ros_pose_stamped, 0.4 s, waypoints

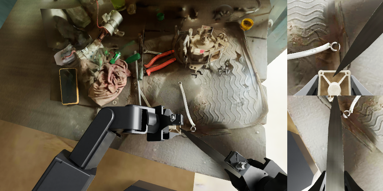R 446 -153 109, 26 42 -87, 86 -51 1, 24. L 530 3 44, 11 -66 -74, -99 -17 0, 41. Camera 455 -18 574, 29 26 -92, 21 -96 -20
right_pose: {position: {x: 0.4455, y: -0.1528, z: 0.1093}, orientation: {x: -0.839, y: -0.481, z: -0.224, w: 0.121}}
right_gripper: {position: 0.0238}
left_pose: {position: {x: 0.5295, y: 0.0031, z: 0.0444}, orientation: {x: 0.714, y: -0.603, z: 0.274, w: 0.230}}
left_gripper: {position: 0.0409}

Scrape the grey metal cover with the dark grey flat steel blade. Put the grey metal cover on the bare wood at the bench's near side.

right_pose: {position: {x: 0.4345, y: -0.1554, z: 0.0971}, orientation: {x: -0.842, y: -0.483, z: -0.211, w: 0.118}}
right_gripper: {position: 0.0078}
left_pose: {position: {x: 0.5297, y: 0.0031, z: 0.0446}, orientation: {x: 0.714, y: -0.603, z: 0.274, w: 0.230}}
left_gripper: {position: 0.0296}
